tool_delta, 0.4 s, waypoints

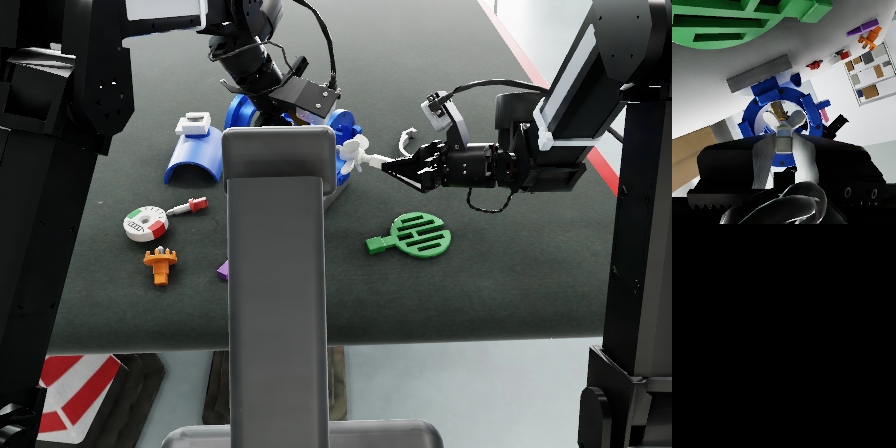R 69 413 589, -90 25 37, -44 -39 -81, 15. L -58 407 659, 40 89 21, 43 -39 81, 25. Camera 507, -1 66 75, 100 1 0

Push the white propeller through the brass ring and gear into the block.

R497497508502500499485 L500500500500500500475
